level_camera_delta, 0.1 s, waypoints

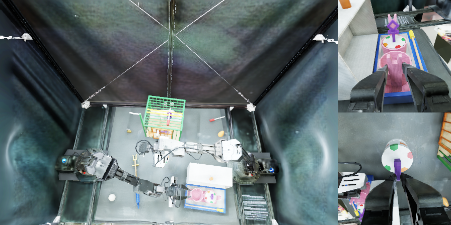R -7 1017 232, 3 100 1, 16 -1 99, 5. L 133 1132 57, 97 23 -11, -12 2 -99, 22. Camera 1234, 2 90 44, 100 -2 0

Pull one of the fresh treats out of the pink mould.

R461531516501532501495 L500502499500500500478
